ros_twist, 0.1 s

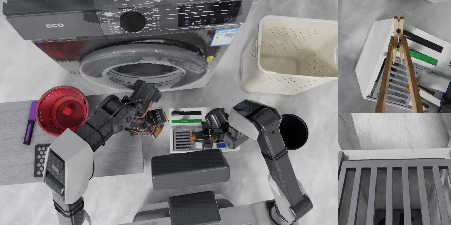R 262 -95 307, 7 57 -82, 99 -12 0, 11. L 295 53 569, -9 -33 -94, 25 -92 30, 32. Camera 196 25 1400, 17 -2 -99, -14 -99 0

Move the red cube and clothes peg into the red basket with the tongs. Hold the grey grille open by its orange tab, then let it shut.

right_twist: {linear: {x: 0.003, y: 0.009, z: -0.001}, angular: {x: 0.03, y: 0.00, z: 0.04}}
right_gripper: {position: 0.036}
left_twist: {linear: {x: 0.067, y: 0.236, z: 0.135}, angular: {x: 0.38, y: -0.87, z: -1.52}}
left_gripper: {position: 0.012}
